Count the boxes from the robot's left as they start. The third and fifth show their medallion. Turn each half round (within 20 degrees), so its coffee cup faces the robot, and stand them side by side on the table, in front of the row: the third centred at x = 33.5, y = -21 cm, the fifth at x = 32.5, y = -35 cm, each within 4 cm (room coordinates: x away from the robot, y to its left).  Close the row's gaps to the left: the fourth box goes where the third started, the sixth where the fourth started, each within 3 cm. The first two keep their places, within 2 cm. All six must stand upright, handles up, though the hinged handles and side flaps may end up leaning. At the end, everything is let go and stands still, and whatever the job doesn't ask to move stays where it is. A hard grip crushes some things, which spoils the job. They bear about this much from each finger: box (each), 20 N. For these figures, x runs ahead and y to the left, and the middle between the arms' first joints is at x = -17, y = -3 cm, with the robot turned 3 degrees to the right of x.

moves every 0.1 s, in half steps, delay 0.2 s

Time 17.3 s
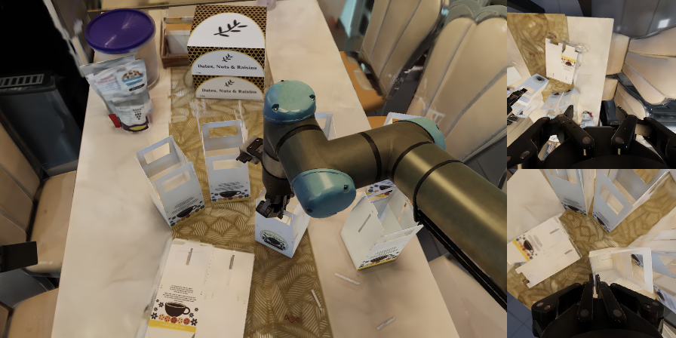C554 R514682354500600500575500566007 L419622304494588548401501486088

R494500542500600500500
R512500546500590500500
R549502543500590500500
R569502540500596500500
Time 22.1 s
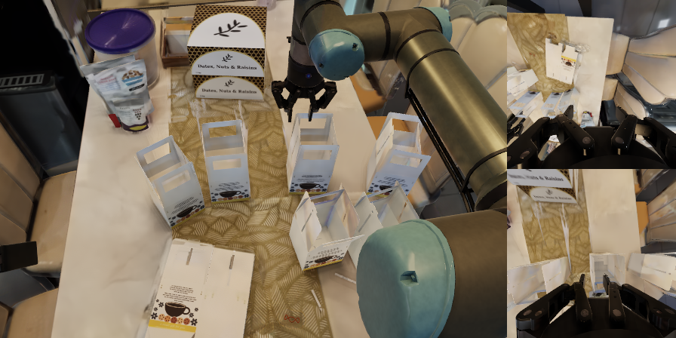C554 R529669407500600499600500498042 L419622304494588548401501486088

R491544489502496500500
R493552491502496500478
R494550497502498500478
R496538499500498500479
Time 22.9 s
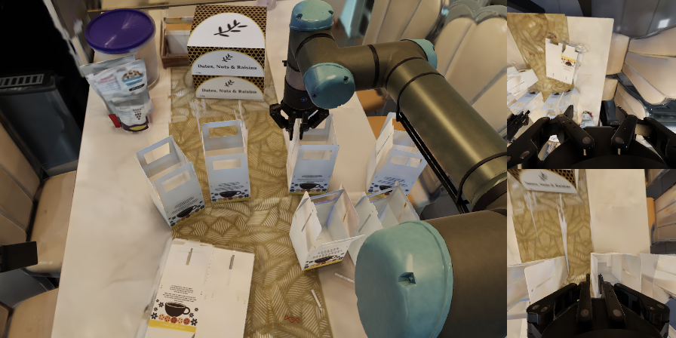C554 R528684405500600500600500500019 L419622304494588548401501486088

hold
hold
hold
R492496497
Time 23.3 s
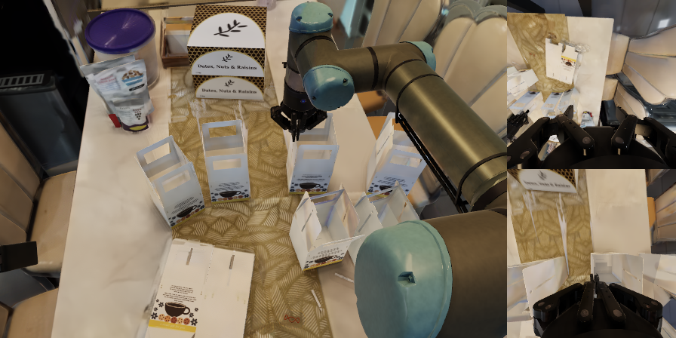C554 R528684405500600500600500499004 L419622304494588548401501486088

R486494496
R472490496
R464486497
R450490497
R442498494
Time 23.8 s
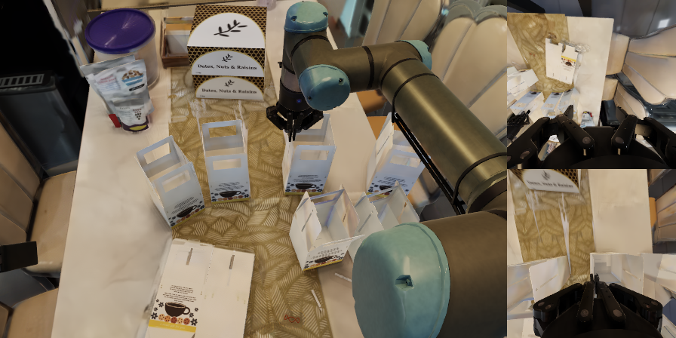C554 R524682405500600500600500500004 L419622304494588548401501486088

R430500495
R426502492
R430504493
R438510494
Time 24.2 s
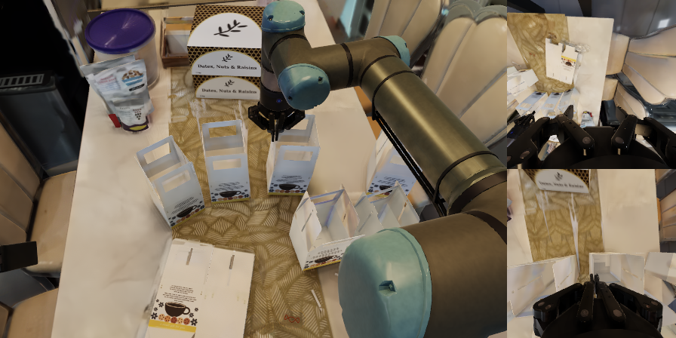C554 R512682404500600500600500500004 L419622304494588548401501486088

R456508496
R470506498
R488502498
R494502499
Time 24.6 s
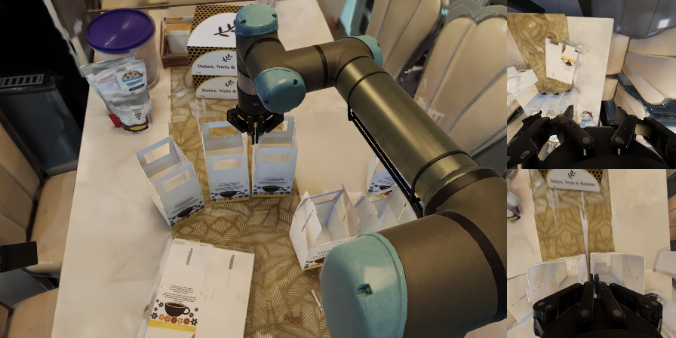C554 R503683403500600500600500500004 L419622304494588548401501486088

hold
hold
R500500500500500500514
R500500500500500500512
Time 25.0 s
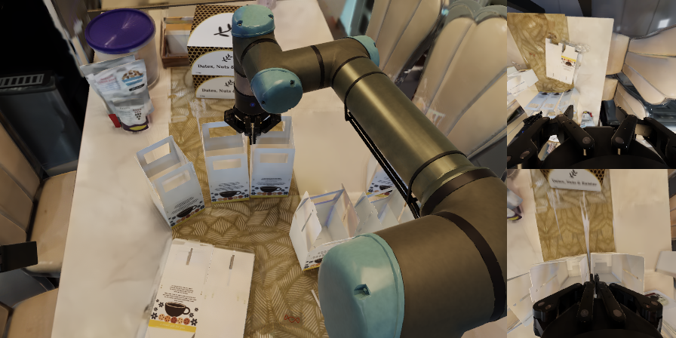C554 R502683402500600500600500500004 L419622304494588548401501486088

R500488500500500500511
R500476500
R502444500500500500526
R502420500500500500526
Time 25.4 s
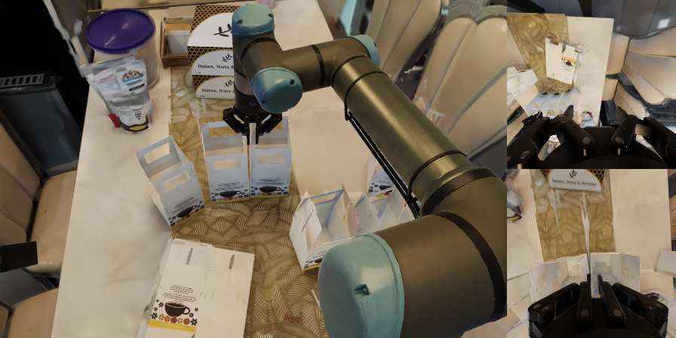C554 R502682402500600500600500500016 L419622304494588548401501486088

R522416503500502500525
R542430504502504500512
R584460503502506500500
R611478503502506500500
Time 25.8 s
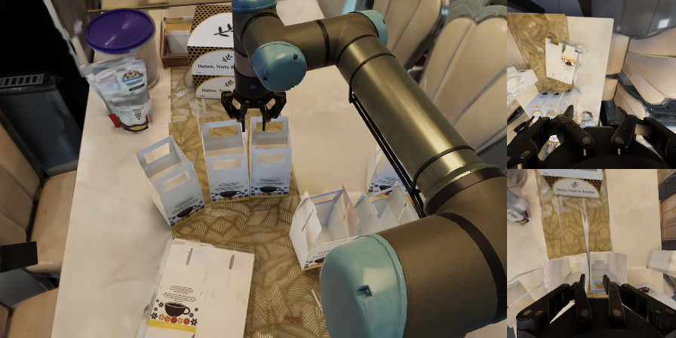C554 R505669403500600499600500498042 L419622304494588548401501486088

R639494505500508500500
R645492505500510500500
R651494506502510500500
R651494506502512500500
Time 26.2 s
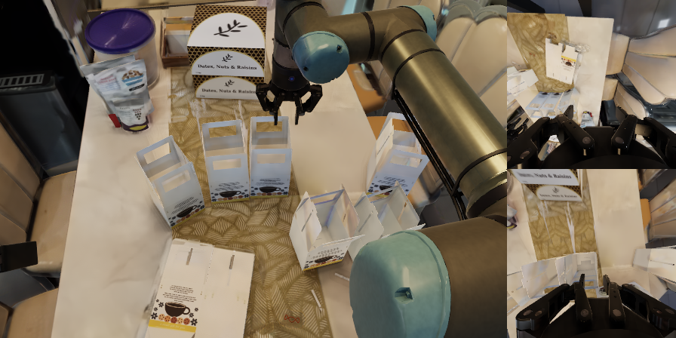C554 R528667403500600499600500493042 L419622304494588548401501486088

R651496504502512500500
R651494504500512500500
R649496504500510500500
R649496506500508500500
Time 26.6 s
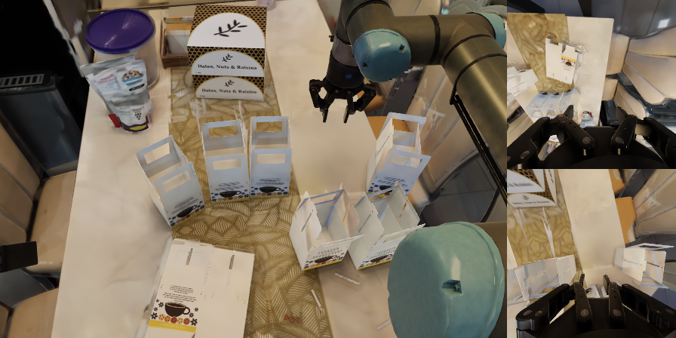C554 R556667404500600500599500486042 L419622304494588548401501486088

R627502503500506500500
R609508503502506500500
R570510501
R548508500
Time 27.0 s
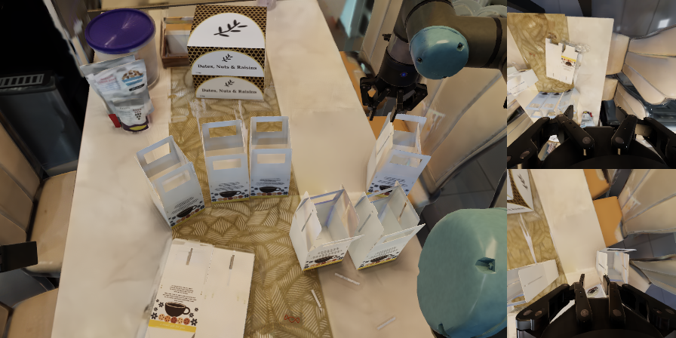C554 R579668405500600499598500481042 L419622304494588548401501486088

R520502501
R510500501
hold
hold
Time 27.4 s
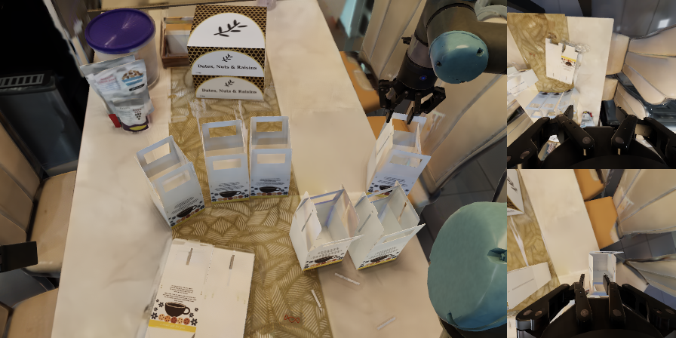C554 R586669405500600500598500480042 L419622304494588548401501486088

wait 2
R498508500
R496516497
R492538497500502500500
R490552497500504500500
R488560500500504500477
